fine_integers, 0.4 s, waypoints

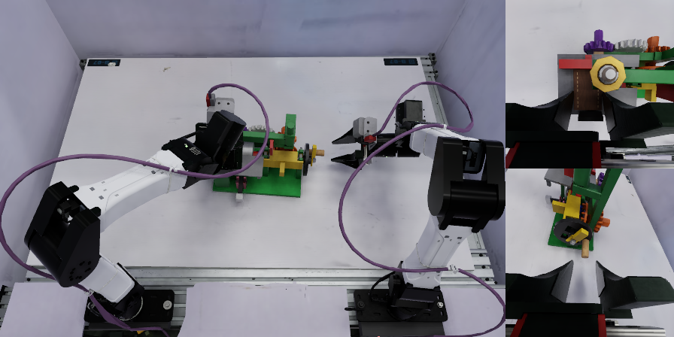R 366 -188 102, 16 95 -26, 96 -9 25, 43. L 337 96 141, 72 -6 -70, -8 -100 0, 55. Camera -155 3 955, 48 2 -88, 0 -100 -2
36582,-18777,10234,-13936,-15338,-13418,4279,33720,9556,14095,28608,-1135,12124,5501

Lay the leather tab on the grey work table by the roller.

36574,-18759,10239,-13930,-15327,-13436,4330,33721,9356,14295,28575,-1320,11998,1409
